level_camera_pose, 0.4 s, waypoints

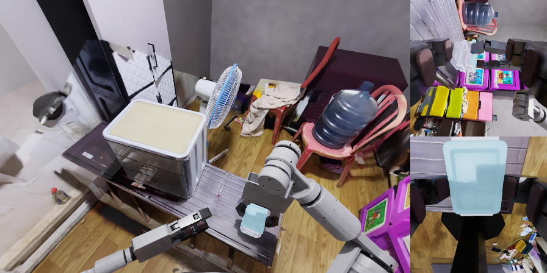R 213 842 322, 0 100 0, 90 0 -43, 80. L 7 806 301, 89 10 44, 10 -99 1, 102. Base. Camera 942, 0 73 69, 100 0 0
R553711330500600500590500457080 L502702325589510544510401501102 B500500500

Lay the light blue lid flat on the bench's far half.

R539711333500600499562500422030
